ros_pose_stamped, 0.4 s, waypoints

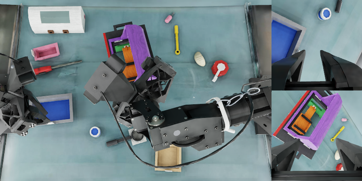R 18 -1 266, 68 17 -71, 65 -59 48, 60. L -55 251 141, -15 -53 -84, -75 -49 44, 24. Camera -155 2 783, 26 0 -97, 1 -100 0
right_pose: {position: {x: 0.0184, y: -0.0014, z: 0.2663}, orientation: {x: 0.814, y: 0.442, z: 0.365, w: 0.097}}
right_gripper: {position: 0.0597}
left_pose: {position: {x: -0.0552, y: 0.2514, z: 0.1409}, orientation: {x: 0.861, y: -0.421, z: 0.050, w: 0.281}}
left_gripper: {position: 0.0242}

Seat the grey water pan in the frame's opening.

right_pose: {position: {x: 0.0184, y: -0.0014, z: 0.2660}, orientation: {x: 0.814, y: 0.441, z: 0.365, w: 0.096}}
left_pose: {position: {x: -0.0617, y: 0.2591, z: 0.1132}, orientation: {x: 0.796, y: -0.598, z: 0.028, w: 0.085}}
left_gripper: {position: 0.0255}
